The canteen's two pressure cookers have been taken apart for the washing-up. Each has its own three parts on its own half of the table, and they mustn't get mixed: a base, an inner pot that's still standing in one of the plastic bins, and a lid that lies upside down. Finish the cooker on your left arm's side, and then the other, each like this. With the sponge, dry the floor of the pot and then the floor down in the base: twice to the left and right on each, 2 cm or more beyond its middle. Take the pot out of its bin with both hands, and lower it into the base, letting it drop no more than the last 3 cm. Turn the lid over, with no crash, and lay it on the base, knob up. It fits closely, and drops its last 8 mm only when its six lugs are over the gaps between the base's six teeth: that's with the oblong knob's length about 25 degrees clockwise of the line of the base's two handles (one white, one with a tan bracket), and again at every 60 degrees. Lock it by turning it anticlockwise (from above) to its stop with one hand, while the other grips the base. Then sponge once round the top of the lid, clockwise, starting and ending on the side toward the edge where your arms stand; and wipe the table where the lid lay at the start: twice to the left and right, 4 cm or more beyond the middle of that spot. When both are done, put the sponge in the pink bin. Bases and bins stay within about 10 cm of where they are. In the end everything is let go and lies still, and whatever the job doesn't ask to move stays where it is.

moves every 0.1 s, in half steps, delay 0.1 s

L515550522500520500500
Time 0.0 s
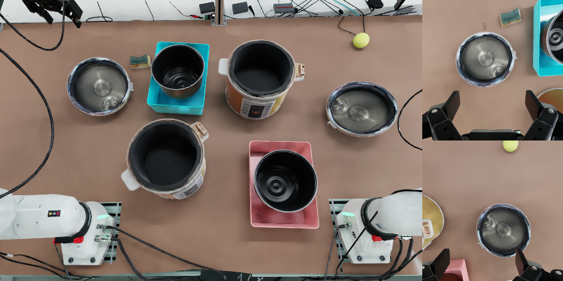C571 R644647400498600496598501483088e642593286 L386657401498600503599503484089e382593281

L531602545498542500500
L544648567498560500500
L552672578496566500500
L553676582496570502500
L551670584498570502500
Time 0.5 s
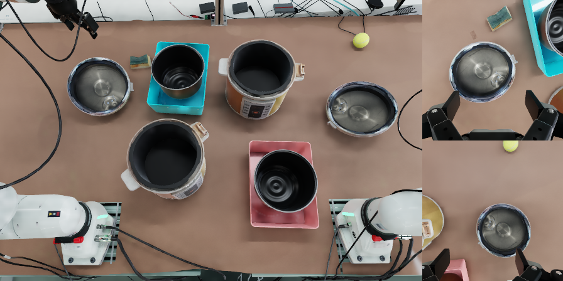C571 R644647400498600496598501483088e642593286 L394681411500600502588501453089e382597290

L547662584498572502500
L547656586500572502500
L547652590500572502500
L549652594500572502500
L551654596500572502500
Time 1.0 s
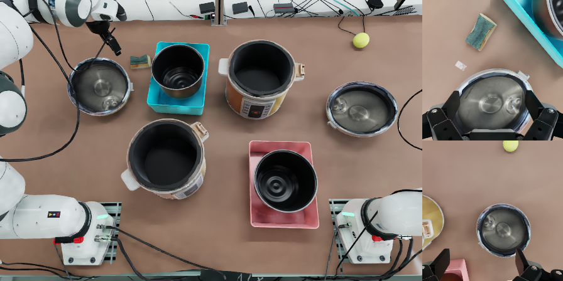C571 R644647400498600496598501483088e642593286 L402714423500600500558500419089e383609310

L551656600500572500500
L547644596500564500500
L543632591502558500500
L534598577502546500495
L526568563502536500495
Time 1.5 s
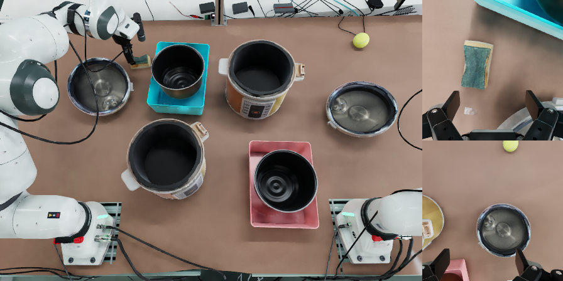C571 R644647400498600496598501483088e642593286 L411743435500600498522498403089e385627327

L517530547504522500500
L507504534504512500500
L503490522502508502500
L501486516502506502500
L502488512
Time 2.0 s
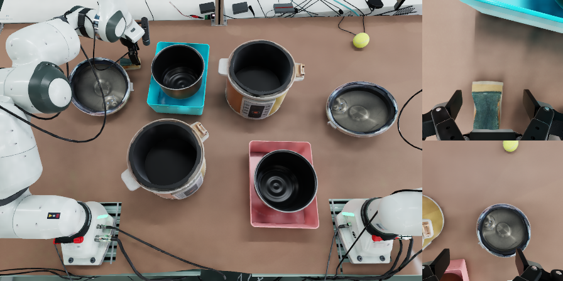C571 R644647400498600496598501483088e642593286 L412748440501600499515499401084e386636331

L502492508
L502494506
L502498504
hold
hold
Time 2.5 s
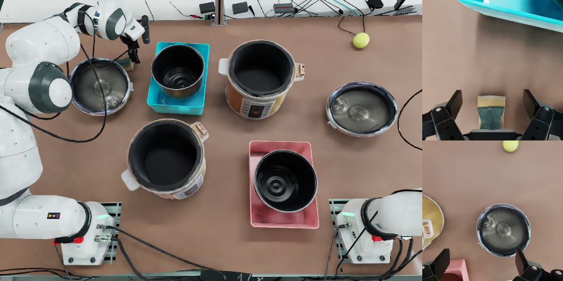C571 R644647400498600496598501483088e642593286 L413746441500600500513500401084e386636332

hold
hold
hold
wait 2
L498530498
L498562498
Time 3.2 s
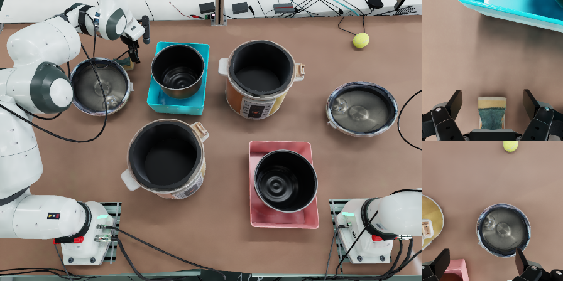C571 R644647400498600496598501483088e642593286 L413747441500600499513499401084e386638332

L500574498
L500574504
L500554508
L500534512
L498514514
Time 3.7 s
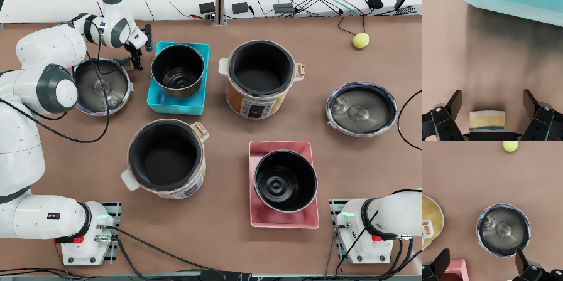C571 R644647400498600496598501483088e642593286 L413759439500600497512497401084e386642334

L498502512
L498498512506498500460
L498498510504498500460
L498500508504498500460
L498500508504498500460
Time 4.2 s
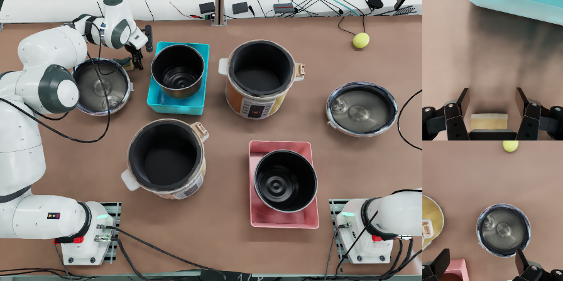C571 R644647400498600496598501483088e642593286 L413759440500600498512498401050e386643334

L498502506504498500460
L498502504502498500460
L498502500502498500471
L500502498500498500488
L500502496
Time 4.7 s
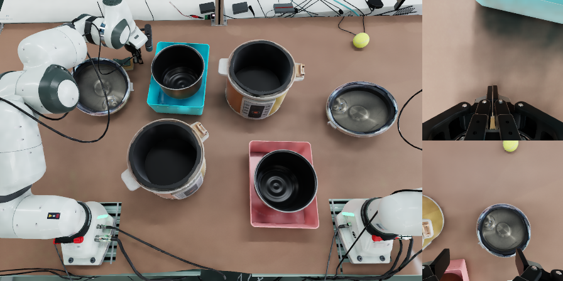C571 R644647400498600496598501483088e642593286 L412759441500600500512500401000e386643334

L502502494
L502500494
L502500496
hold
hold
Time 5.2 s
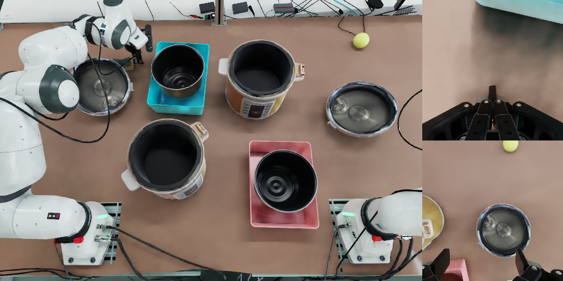C571 R644647400498600496598501483088e642593286 L412759441500600499513500401000e386643334

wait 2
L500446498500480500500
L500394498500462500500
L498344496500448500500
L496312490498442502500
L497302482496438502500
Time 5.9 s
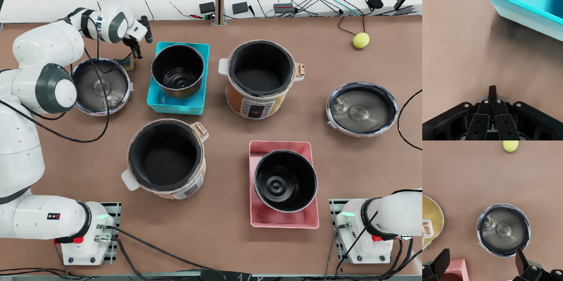C571 R644647400498600496598501483088e642593286 L413744443501600502536501407000e387637331

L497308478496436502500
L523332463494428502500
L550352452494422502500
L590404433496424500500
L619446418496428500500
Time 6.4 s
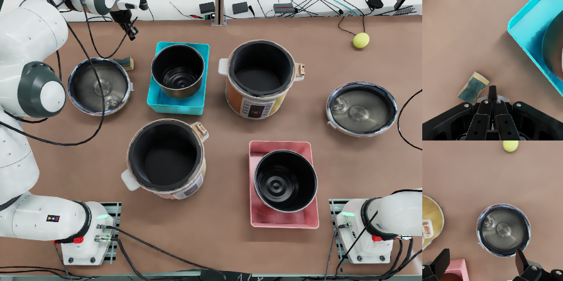C571 R644647400498600496598501483088e642593286 L419712439500600501575501434000e391623323

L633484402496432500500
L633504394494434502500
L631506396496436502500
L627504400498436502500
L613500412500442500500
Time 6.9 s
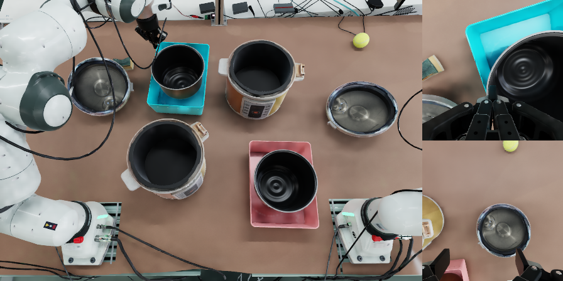C571 R644647400498600496598501483088e642593286 L448712422500600499596500473000e400617316

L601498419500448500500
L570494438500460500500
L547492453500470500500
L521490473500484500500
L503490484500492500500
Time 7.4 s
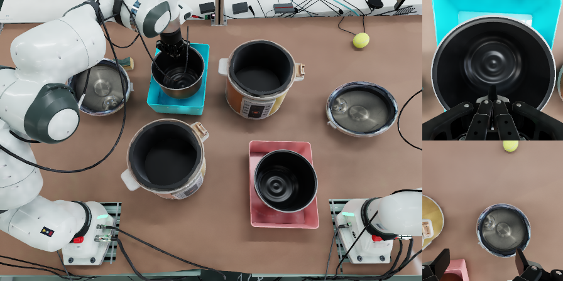C571 R644647400498600496598501483088e642593286 L465713411499600499600501499000e406615311

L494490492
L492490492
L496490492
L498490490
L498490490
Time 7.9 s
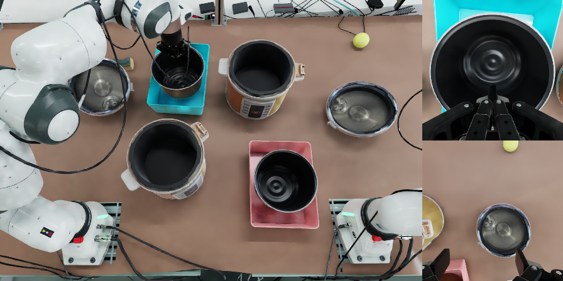C571 R644647400498600496598501483088e642593286 L464713411499600499600501501000e407614310

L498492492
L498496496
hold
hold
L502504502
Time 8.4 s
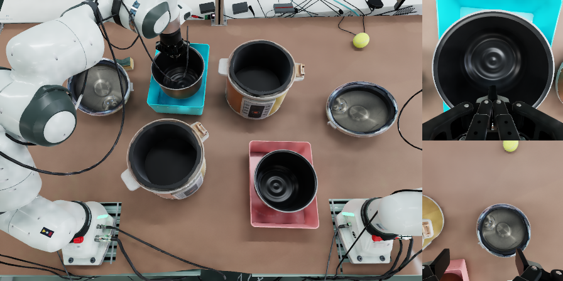C571 R644647400498600496598501483088e642593286 L464712410499600499600501501000e406613309

L502504502
L502502504
L502502504
L502502504
L502502504
L502502504
hold
L490464508500470506500
L480428513500442514500
L445434526499418520514
L417454539501408524514
L384502554503404526527
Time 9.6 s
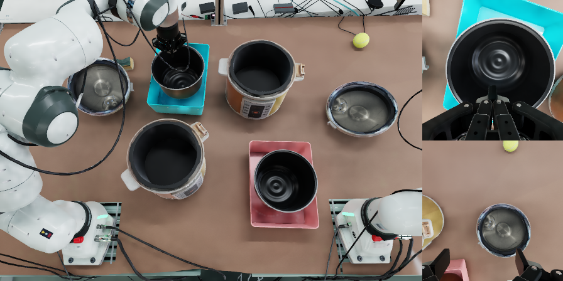C571 R644647400498600496598501483088e642593286 L458704412494600498594506535013e407614310

L364542566505404530515
L356568571507406532527
L356578575507408532515
L358576576511408532526
L355570577513408534514
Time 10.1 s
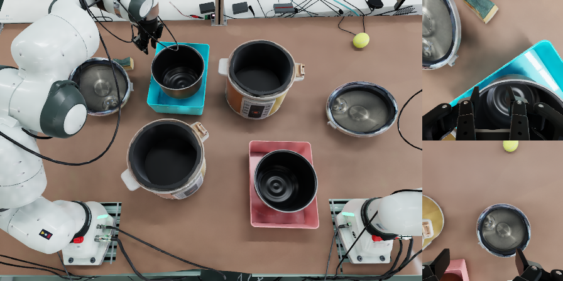C571 R644647400498600496598501483088e642593286 L432713423481598494554515583042e407621316

L355568577515410534526
L353566577517410537514
L366586572519412537522
L378604566519414537510
L412620549517428533511
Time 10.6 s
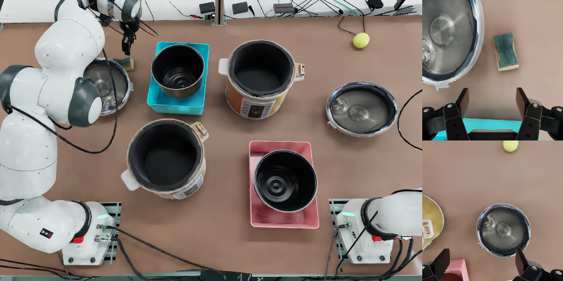C571 R644647400498600496598501483088e642593286 L406727435467594489497510599076e406636326

L445628536515442526500
L469606525511458520500
L483580517508470514500
L488542514504480508500
L488514510502488504500
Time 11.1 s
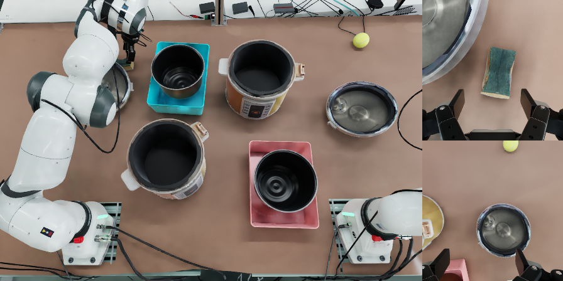C571 R644647400498600496598501483088e642593286 L400746439459590487471501596078e407653333

L488500506500492502500
L486498502500492502500
L486500498498492502500
L486504496498492502500
L490506498
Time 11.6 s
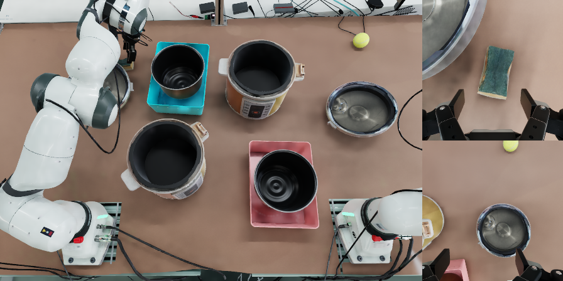C571 R644647400498600496598501483088e642593286 L399745439459590486468500595078e406656334

L494508502
L498508502
L502504502
hold
L504498500
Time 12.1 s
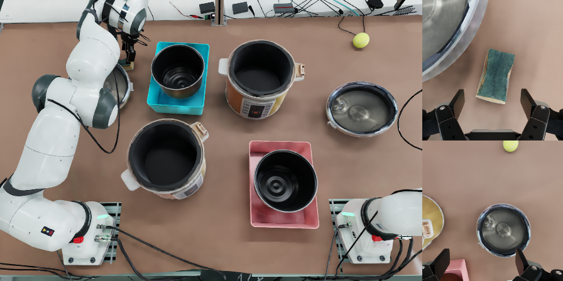C571 R644647400498600496598501483088e642593286 L398747440458590485467500594078e405658335

L502496498
hold
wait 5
L486528492
L474556487
L468566487
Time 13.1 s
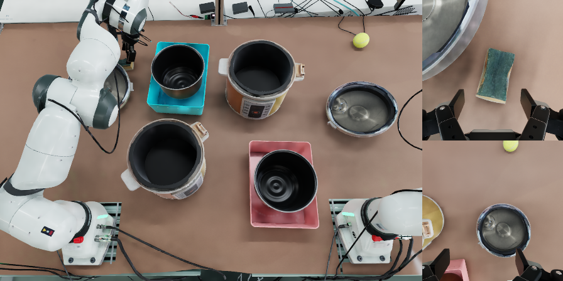C571 R644647400498600496598501483088e642593286 L397749439458590485467500594078e405659335

L470564487
L480546491
L488528496
L496514500
L498504502
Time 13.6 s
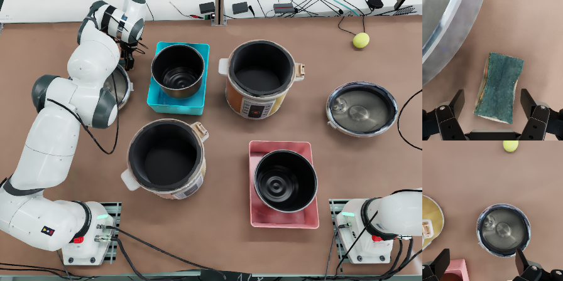C571 R644647400498600496598501483088e642593286 L393757437459590484466501594078e405659335

L500502504502502500460
L500502504502502500460
L500502504502502500460
L500502502502502500460
L498502502502502500460
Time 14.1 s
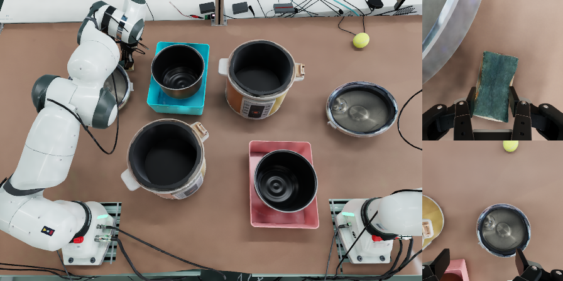C571 R644647400498600496598501483088e642593286 L393757438459590485466501594048e405659335

L498502500502502500460
L498500498500502500460
hold
hold
hold
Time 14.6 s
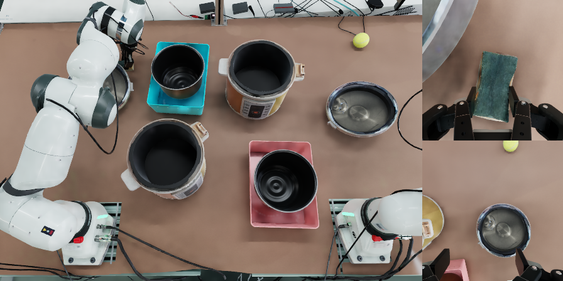C571 R644647400498600496598501483088e642593286 L393758438459590486467500594048e405658335

hold
hold
hold
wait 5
L534456501
L568414504
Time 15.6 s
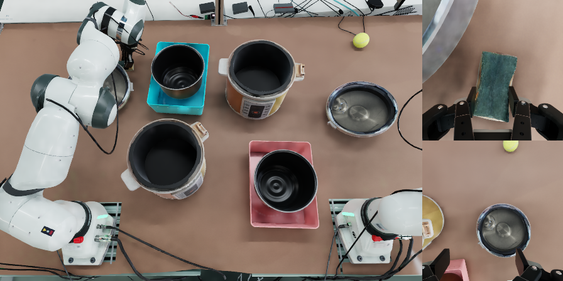C571 R644647400498600496598501483088e642593286 L393757437459590485467500595047e405656334

L582366507496516494490
L580334515494530488490
L552318512487552480490
L522312509481568473490
L520326497477582469490
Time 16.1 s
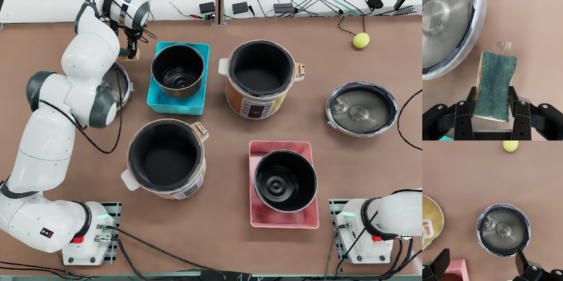C571 R644647400498600496598501483088e642593286 L407730438462592489491509599047e407646330

L533344483475588467490
L569380460477592467490
L604410443479594467490
L632442430483592471490
L644460427489592472490
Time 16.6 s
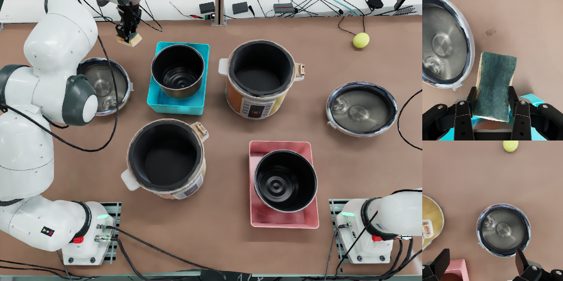C571 R644647400498600496598501483088e642593286 L422706432478597492552519583047e405628323

L648470429493590474490
L644470429497590476490
L642470432499590476490
L640472434501590476490
L608508453503580478490
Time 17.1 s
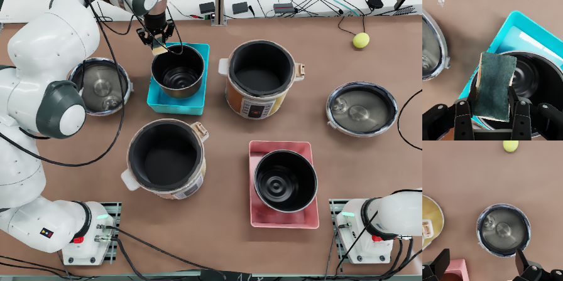C571 R644647400498600496598501483088e642593286 L453702416490599496593511535047e407617313

L575544470505568480490
L538556491505548484490
L518552503502534486490
L506524512502516488490
L501500520502506490490
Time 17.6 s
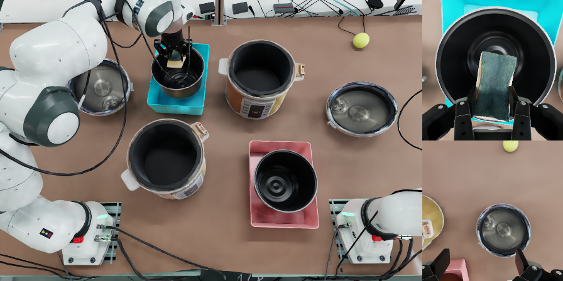C571 R644647400498600496598501483088e642593286 L464712408496600498600504500047e407614309

L499488524502500490490
L501482524502498490490
L501482524502496490490
L501484524502494490490
L501486520502496492490
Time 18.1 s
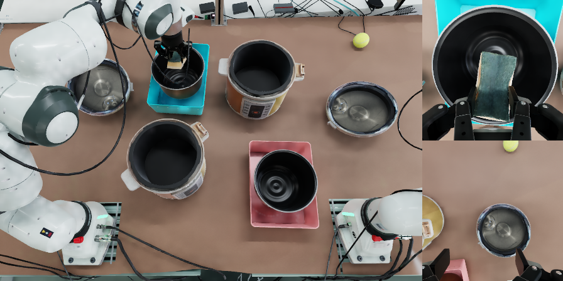C571 R644647400498600496598501483088e642593286 L464712409497600499600503499047e407614310

L502490514500496494490
L506494508
L508498504
L506500504
L504504502
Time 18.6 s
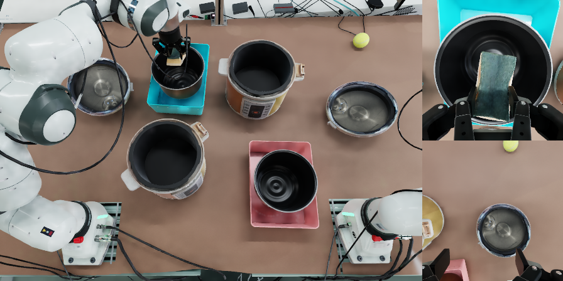C571 R644647400498600496598501483088e642593286 L464710411500600500600500501047e406613310

L502504502
L502506502
L502506502
L502506502
L502504502
L500504502
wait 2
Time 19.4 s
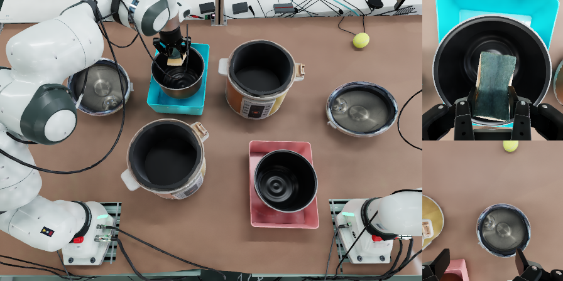C571 R644647400498600496598501483088e642593286 L464711411500600499600500501047e406614310

hold
hold
hold
L500544502
L500588504
L500634508
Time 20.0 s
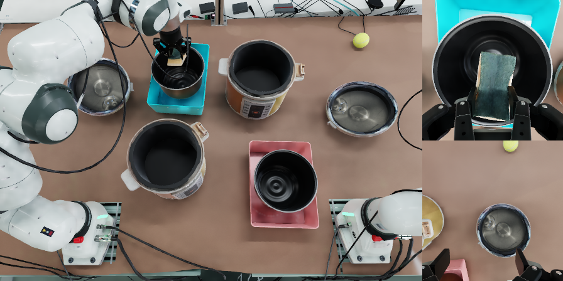C571 R644647400498600496598501483088e642593286 L464714411500600498600500501046e407616312

L500662510
L498674508
L494672506
L502634498510500500490
L512594490514502498490
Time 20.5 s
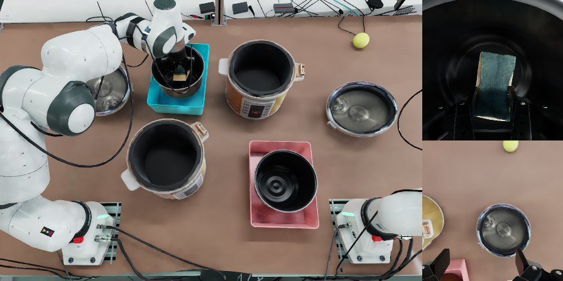C571 R644647400498600496598501483088e642593286 L465745412502600497600499501046e410625319

L530552489522502495490
L542522487528500493490
L540512485526500493460
L537510479520500495460
L505512480510500500460
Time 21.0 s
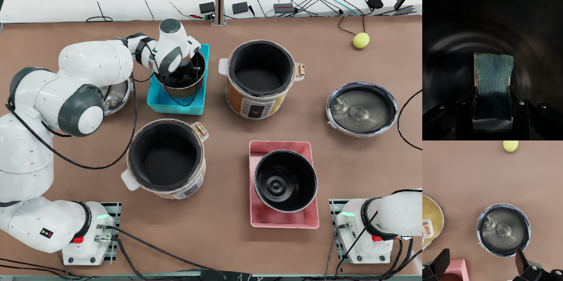C571 R644647400498600496598501483088e642593286 L473754411507599507600493501044e413629320

L474514485502500506490
L438516490490500514490
L408522491477500519490
L388508494469502523490
L384494504465502523490
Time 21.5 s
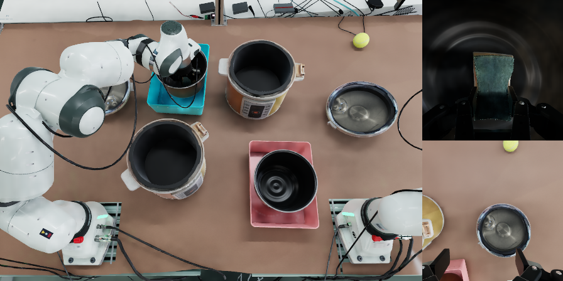C571 R644647400498600496598501483088e642593286 L467754409501600499600499501044e412629320

L406494509474502515490
L430498510482502509490
L476516507496502502490
L508526502504502498490
L544526499518502493490
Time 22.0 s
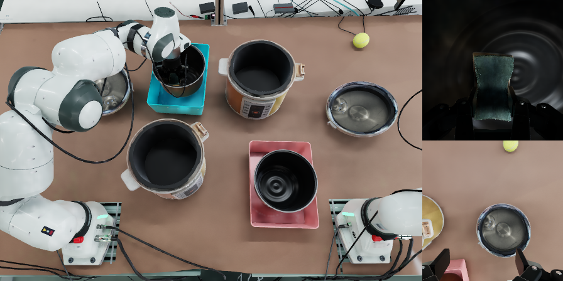C571 R644647400498600496598501483088e642593286 L456752410495599488600506501044e410631323

L572526498530502487490
L588516491537500481490
L589498481539500481490
L565488476528500485490
L543486473520500491490
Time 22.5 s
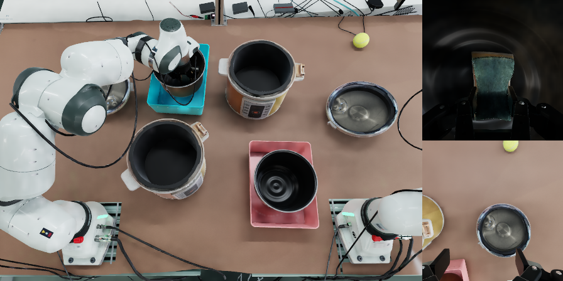C571 R644647400498600496598501483088e642593286 L472755412506600506600494500044e413630321

L503496476508500500490
L475508479500500504490
L441512482488500512490
L412518483475500519490
L394504489467500523490
